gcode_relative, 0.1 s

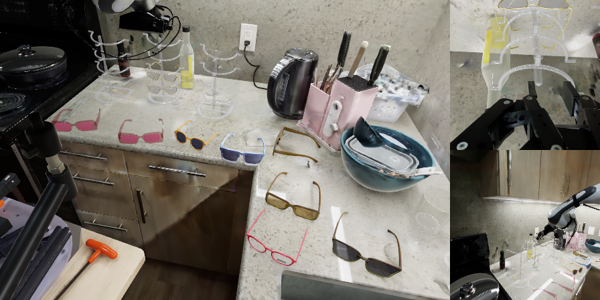R 786 -37 276, 60 18 -78, -25 97 3, 34. Camera -165 -603 613, 75 22 -63, 32 -95 5

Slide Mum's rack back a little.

G91 G1 X2.6 Y0.7 Z-3.4 A0.0 B0.0 C0.0 S34.2
